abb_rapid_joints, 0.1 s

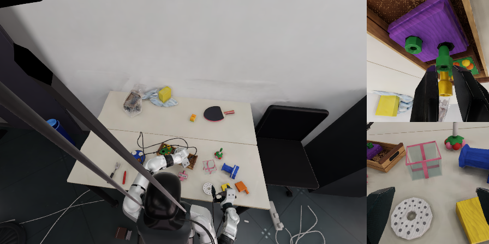R joints 38 -22 -38 -35 45 21 34, 182 -262 86, 93 21 -31, 16 -97 -17, 83. L joints -99 6 -95 42 19 21 -73, 374 8 57, 40 32 -86, -68 73 -5, 16. Camera -119 -57 1012, 62 3 -79, 8 -100 3
T_ROB_R: MoveAbsJ [38.1,-21.5,-38.3,-35.2,45.4,21.4,33.6], vmax, fine, tool0;
T_ROB_R: g_MoveTo 82.6;
T_ROB_L: MoveAbsJ [-99.4,5.6,-95.3,42.4,18.7,21.1,-73.0], vmax, fine, tool0;
T_ROB_L: g_MoveTo 16.4;

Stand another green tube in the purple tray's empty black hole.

T_ROB_L: MoveAbsJ [-97.9,4.9,-95.9,43.8,18.9,20.9,-72.0], vmax, fine, tool0;
T_ROB_L: g_MoveTo 9.2;
